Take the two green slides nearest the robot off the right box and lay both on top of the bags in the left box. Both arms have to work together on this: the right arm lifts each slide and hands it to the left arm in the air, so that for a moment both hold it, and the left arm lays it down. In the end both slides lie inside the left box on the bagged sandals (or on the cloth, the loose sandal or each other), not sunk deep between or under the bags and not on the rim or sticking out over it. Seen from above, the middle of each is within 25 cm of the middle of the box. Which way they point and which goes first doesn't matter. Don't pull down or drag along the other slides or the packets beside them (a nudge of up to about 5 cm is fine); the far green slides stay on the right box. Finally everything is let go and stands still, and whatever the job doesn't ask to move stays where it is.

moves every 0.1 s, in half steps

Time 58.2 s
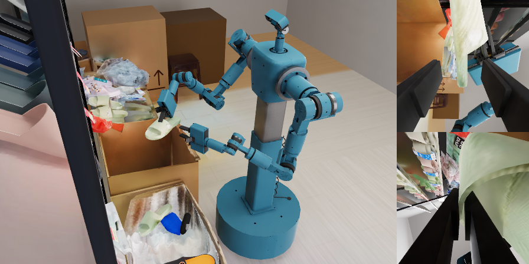C534 R451747633477540411526590534004e515762738 L477757631420501560499400501042e609782578 E500536

Re488496525 L498502546503502503500
L499500523
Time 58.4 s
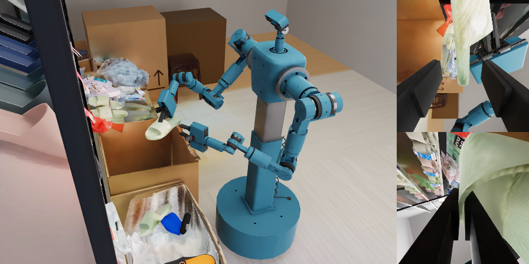C534 R451747633477540411526590534004e514762740 L477757634420500560500400500042e609782579 E500536

L500502506
hold
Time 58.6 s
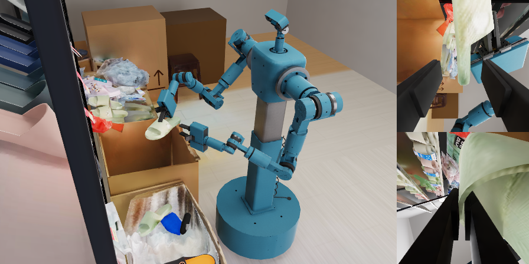C534 R451747633477540411527590534004e514762740 L477758635420500560500400500042e609782579 E500536

hold
hold
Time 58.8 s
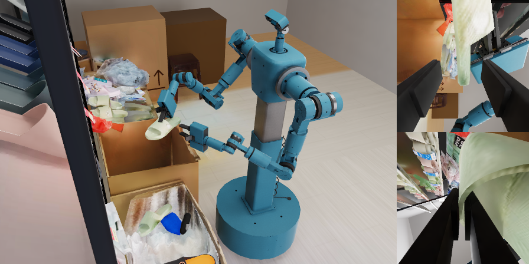C534 R451747633477540411526590534004e514762740 L477758635420500560500400500042e609782579 E500536

hold
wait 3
L491498508
